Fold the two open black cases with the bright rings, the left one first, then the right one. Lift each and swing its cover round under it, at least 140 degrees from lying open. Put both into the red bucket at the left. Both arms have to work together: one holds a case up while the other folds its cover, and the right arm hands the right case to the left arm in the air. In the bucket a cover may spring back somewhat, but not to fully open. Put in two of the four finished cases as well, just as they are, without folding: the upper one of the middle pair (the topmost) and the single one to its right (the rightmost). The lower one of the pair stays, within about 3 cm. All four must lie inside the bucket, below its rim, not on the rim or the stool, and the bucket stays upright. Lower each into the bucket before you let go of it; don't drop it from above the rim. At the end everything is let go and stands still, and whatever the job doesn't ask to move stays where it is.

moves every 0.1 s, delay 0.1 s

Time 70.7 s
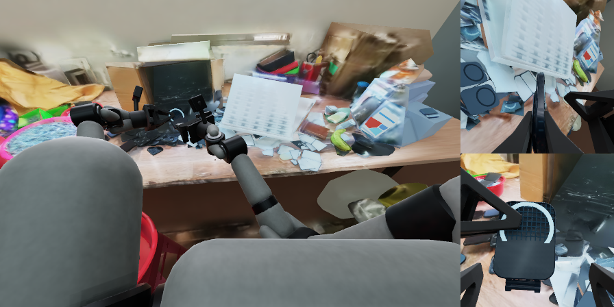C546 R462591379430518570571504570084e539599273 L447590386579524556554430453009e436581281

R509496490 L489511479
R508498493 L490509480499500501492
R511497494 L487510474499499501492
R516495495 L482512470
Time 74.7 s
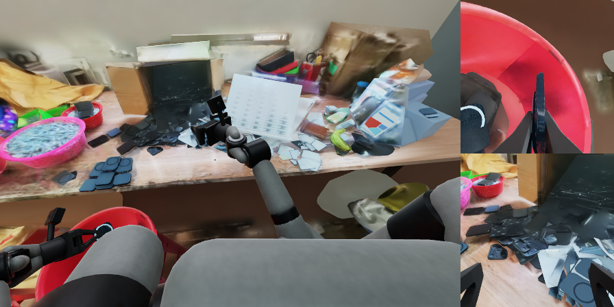C546 R475589374429517568570504571084e548603267 L392649301538567563585447506009e438594218

L488528491493488498492e508509515
L487529496493486497492
L492519499495491498492
L494520500496493498492
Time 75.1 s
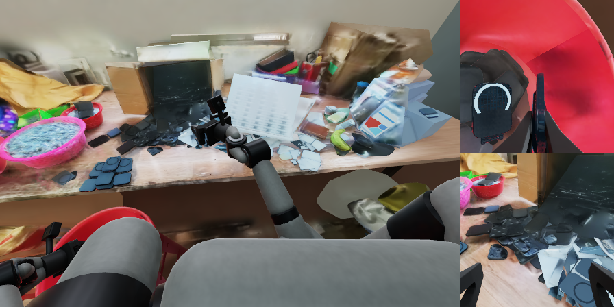C546 R475589374429517568570504571084e548603267 L387660296529573562581447525009e441598223

L492529499495491499492
L494525499496492499492
L498522500498496499492
L497525502
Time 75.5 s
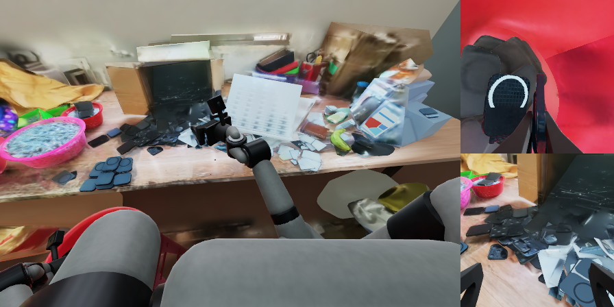C546 R475589374429517568570504571084e548603267 L384670295524576561576446537009e441599228

L499529503
L499527502
L499514503
L499503503
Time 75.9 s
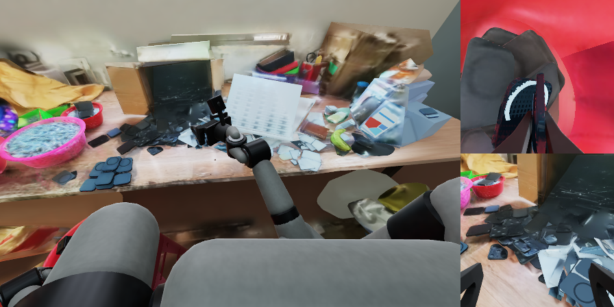C546 R475589374429517568570504571084e548603267 L384680295524575561575446537009e440600233

L501503500499500501532
L501503499499500501532
L500502500499500500524
L501501500499500500505
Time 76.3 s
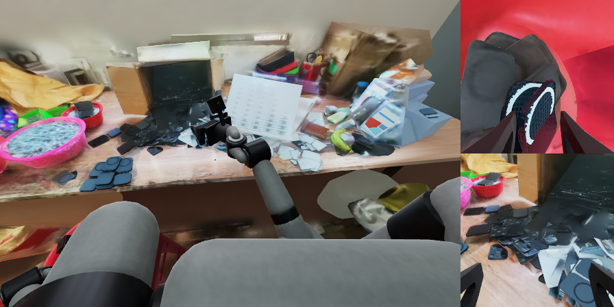C546 R475589374429517568570504571084e548603267 L384681296523575561575446538037e440600234

hold
hold
hold
L498486494
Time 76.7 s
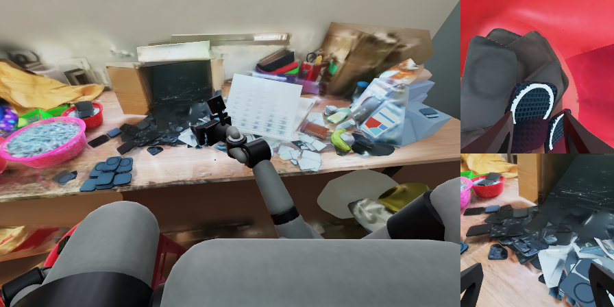C546 R475589374429517568570504571084e548603267 L384682295523576561575446538039e440600234

L495472488
L494475487
L499476489502502501540
L501467495504503502540
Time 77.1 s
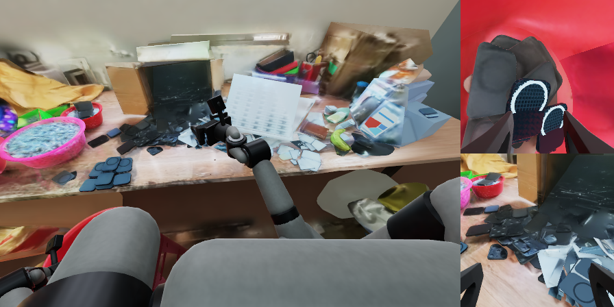C546 R475589374429517568570504571084e548603267 L381674293522577561577448538039e441599230

L499467496504503503528
L502470500505504505509
L506467505507506506500
L505468506508505506500
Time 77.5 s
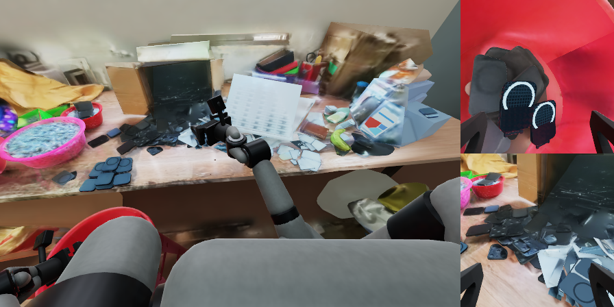C546 R475589374429517568570504571084e548603267 L382661293520574564583452530082e443599222

L505470507507505506500
L506468509508506507500
L505468510508506507500
L504470514506505506500
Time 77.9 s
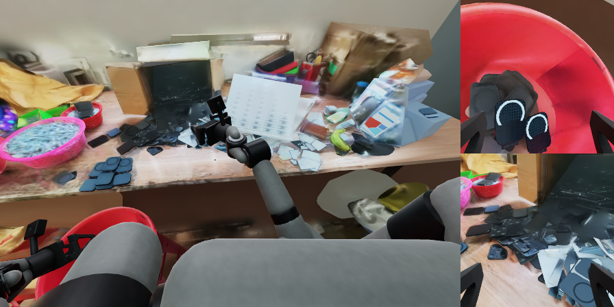C546 R475589374429517568570504571084e548603267 L383648297517569570589459519082e446599218

L505471518505504506500
L503468522505504508500e505503508
L501473525503502508500e502504513
L501476531502501506500
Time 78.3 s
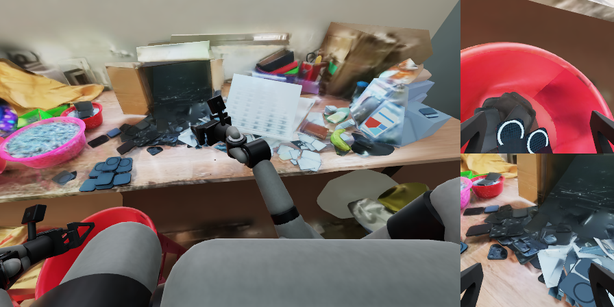C546 R475589374429517568570504571084e548603267 L384637304514567573594468511082e447599218

L500478533501500506500
L500483534499499506500
L499485536498498506500
L499485538498498506500
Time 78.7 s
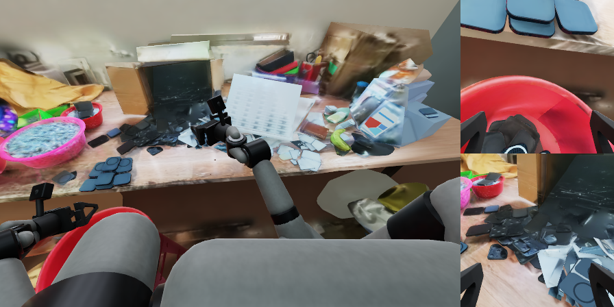C546 R475589374429517568570504571084e548603267 L384631317507568573596476513082e445600226

L498484538498498506500
L497484537498498506500
L497485537497498505500
L498489522498499503500
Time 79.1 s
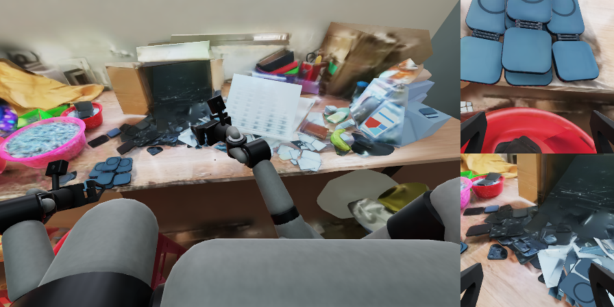C546 R475589374429517568570504571084e548603267 L383626332499571571597485517082e441600236

L497490521499499503500
L496492526497497505500
L499490533497498504500
L498486524499499503500
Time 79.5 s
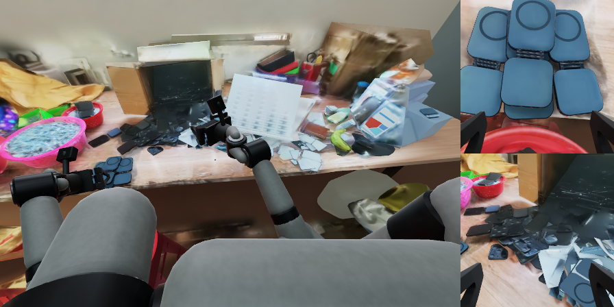C546 R475589374429517568570504571084e548603267 L383624342493573568598491519082e438598245

L496489517499498503500
L498495515498498503500
L500498514
L498493513499499502500
